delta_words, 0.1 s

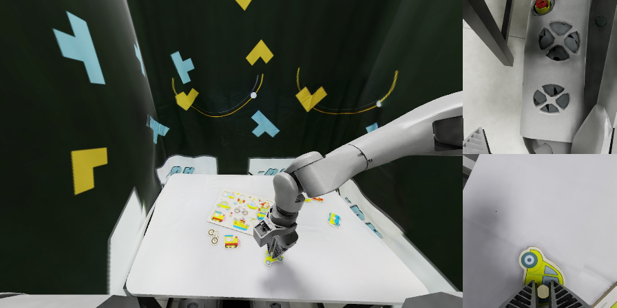R 158 576 266, 0 100 -1, -46 1 89, 11. L -192 749 0, 1 97 24, 99 -4 12, 119. Base. Camera 598, 0 51 86, 100 -1 0

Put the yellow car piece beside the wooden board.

R up 1 away 1 tipaway 0 close 11 L right 0 open 1
